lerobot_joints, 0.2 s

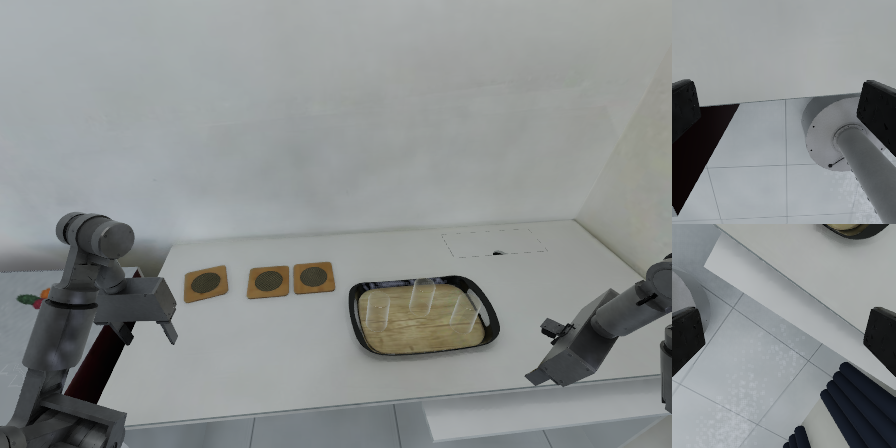R joints 134 -62 -92 -114 41 139 -19, 398 -425 282, 23 1 -97, 62 -77 14, 94. L joints -119 -88 104 -108 -14 134 -22, 483 416 242, 1 -3 -100, 0 -100 3, 94. Torso joints 344. Base. Head 0 37. Camera 56 -2 884, 80 -1 -60, -1 -100 0
{"right_j1.pos": 134.1, "right_j2.pos": -61.9, "right_j3.pos": -92.0, "right_j4.pos": -113.7, "right_j5.pos": 41.5, "right_j6.pos": 139.4, "right_j7.pos": -18.9, "right_grip.pos": 100, "left_j1.pos": -119.1, "left_j2.pos": -88.2, "left_j3.pos": 104.3, "left_j4.pos": -107.9, "left_j5.pos": -13.8, "left_j6.pos": 134.1, "left_j7.pos": -21.6, "left_grip.pos": 100, "t1.pos": 344.2, "forward.pos": 0.0, "left.pos": 0.0, "turn_left.pos": 0.0, "pan.pos": 0.0, "tilt.pos": 37.4}

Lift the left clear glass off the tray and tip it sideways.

{"right_j1.pos": 134.1, "right_j2.pos": -61.9, "right_j3.pos": -92.0, "right_j4.pos": -113.7, "right_j5.pos": 41.5, "right_j6.pos": 139.4, "right_j7.pos": -18.9, "right_grip.pos": 100, "left_j1.pos": -119.1, "left_j2.pos": -88.2, "left_j3.pos": 104.3, "left_j4.pos": -107.9, "left_j5.pos": -13.8, "left_j6.pos": 134.0, "left_j7.pos": -21.6, "left_grip.pos": 100, "t1.pos": 344.2, "forward.pos": 9.2, "left.pos": -3.4, "turn_left.pos": 0.0, "pan.pos": 0.0, "tilt.pos": 37.4}
